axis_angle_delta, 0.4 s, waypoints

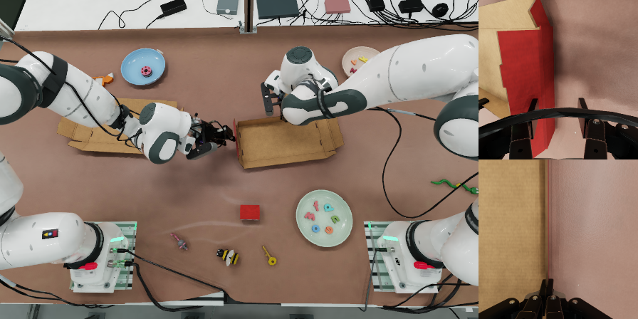R 484 -137 35, 0 0 -100, 99 12 0, 4. L 376 85 46, 8 -61 -79, -9 78 -62, 46. Camera -12 26 938, 33 2 -94, -1 -100 -2

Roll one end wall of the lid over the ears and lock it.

right position: 0.0 0.0 0.0; rotation: 0.10 0.67 0.74 0.4; gripper: 0.0
left position: 0.3 -3.6 0.2; rotation: 0.91 0.42 0.05 2.7; gripper: 3.7
